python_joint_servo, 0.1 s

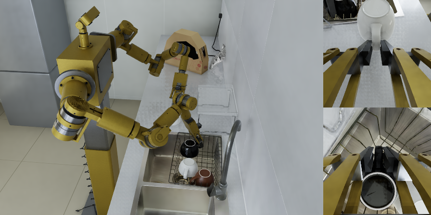R joints -32 83 44 -65 34 85 19, 548 -56 -4, 34 21 -92, 54 -84 1, 19. L joints 39 65 -58 -91 -78 94 39, 392 170 70, -13 -64 -76, -99 17 3, 16. Camera 465 -1313 1093, -9 82 -56, 99 10 0
right.servo_j([-0.556, 1.449, 0.772, -1.126, 0.587, 1.479, 0.340])
right.gripper.move(0.019)
left.servo_j([0.678, 1.141, -1.015, -1.582, -1.365, 1.639, 0.682])
left.gripper.move(0.016)

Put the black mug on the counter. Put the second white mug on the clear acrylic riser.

right.servo_j([-0.465, 1.444, 0.798, -1.190, 0.641, 1.598, 0.342])
right.gripper.move(0.000)
left.servo_j([0.541, 1.112, -1.053, -1.667, -1.442, 1.737, 0.505])
left.gripper.move(0.000)
